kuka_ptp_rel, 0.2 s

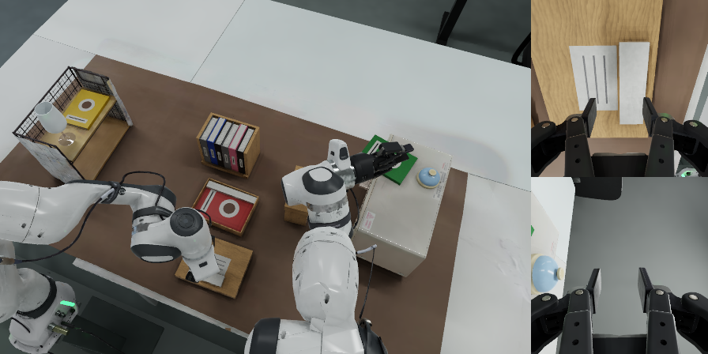R joints -5 0 15 -124 -108 114 38, 668 -471 339, 67 -74 0, 0 0 100, 38. L joints -48 2 -18 -129 2 130 25, 254 -40 66, 0 4 -100, -100 -3 -1, 54. Camera 5 -341 1189, 46 19 -87, 38 -93 0

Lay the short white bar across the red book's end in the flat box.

R: GRIP(38.2)
L: PTP_REL {A1 -0.26, A2 -0.39, A3 -0.29, A4 -0.53, A5 -0.26, A6 0.38, A7 -0.71}
L: GRIP(54.4)
